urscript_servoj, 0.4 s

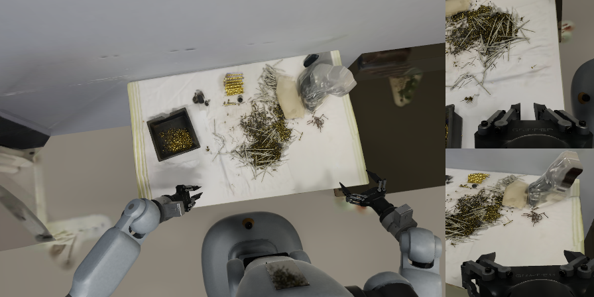R joints -121 72 70 134 19 -33 -38, 290 -342 149, 75 22 -62, 28 -96 -1, 102. L joints 91 -9 -23 -123 -17 16 40, 317 193 97, 21 -54 -82, -97 -5 -22, 21. Camera 276 117 1230, 16 -2 -99, -14 -99 0
servoj([-2.1192, 1.2493, 1.2274, 2.3378, 0.3267, -0.5783, -0.6658]) # right
rq_move(0) # right
servoj([1.5923, -0.1608, -0.4004, -2.1516, -0.3033, 0.2843, 0.6928]) # left
rq_move(203) # left

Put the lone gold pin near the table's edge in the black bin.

servoj([1.0806, -0.4443, -0.0501, -2.0704, 0.0629, 0.3018, 1.1311]) # left
rq_move(206) # left
